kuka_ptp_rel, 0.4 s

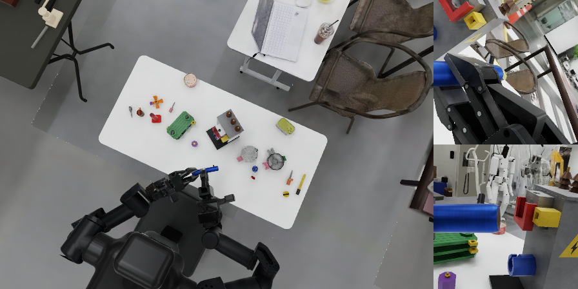R joints -38 -51 100 -134 -117 -54 -12, 379 -26 209, 78 56 -28, -12 -30 -95, 24. L joints 26 20 -27 -134 -28 21 -17, 356 11 199, 76 -59 -27, -64 -61 -47, 24. Camera 423 -72 1383, 9 4 -100, 45 -89 0

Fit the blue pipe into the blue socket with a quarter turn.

R: PTP_REL {A1 0.00, A2 -0.03, A3 -0.06, A4 -0.11, A5 0.03, A6 -0.10, A7 -0.21}
R: GRIP(49.1)
L: PTP_REL {A1 -0.04, A2 0.01, A3 0.01, A4 0.06, A5 0.03, A6 0.04, A7 -0.01}
L: GRIP(12.3)
